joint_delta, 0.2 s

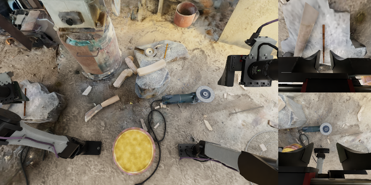R joints -11 85 109 -87 -6 -11, 272 -351 294, 46 2 -89, 2 -100 -1, 87. L joints 56 118 102 -61 9 35, 239 657 82, 25 9 -96, 34 -94 0, 35. Camera 66 -3 704, 35 2 -94, 3 -100 -1

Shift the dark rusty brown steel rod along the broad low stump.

L506493479523506513501
